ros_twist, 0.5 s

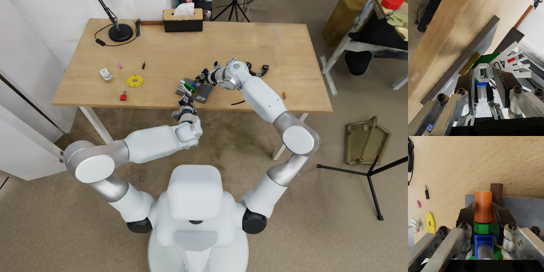R 646 5 45, 51 55 -66, -26 -63 -73, 20. L 543 52 43, 94 2 -34, 25 63 74, 23. Camera -131 -18 877, 48 -1 -88, 0 -100 1

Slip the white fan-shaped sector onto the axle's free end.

right_twist: {linear: {x: 0.000, y: 0.000, z: 0.000}, angular: {x: 0.00, y: 0.00, z: 0.00}}
right_gripper: {position: 0.008}
left_twist: {linear: {x: 0.014, y: -0.005, z: 0.000}, angular: {x: 0.00, y: 0.00, z: 0.00}}
left_gripper: {position: 0.012}
